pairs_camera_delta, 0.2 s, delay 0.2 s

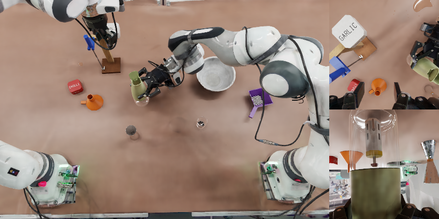R -134 -83 1005, -83 55 5, 52 81 -28, 68. L -232 -261 847, -2 32 95, 80 58 -18, 50. Camera 1055, -1 -33 -94

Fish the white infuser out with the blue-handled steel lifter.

R: position x=+0 y=+0 z=+0 rotation rx=-0.1 ry=+0.1 rz=+0.0 grip=-40 | L: position x=-51 y=-35 z=+9 rotation rx=-0.7 ry=-6.5 rz=-22.9 grip=-6
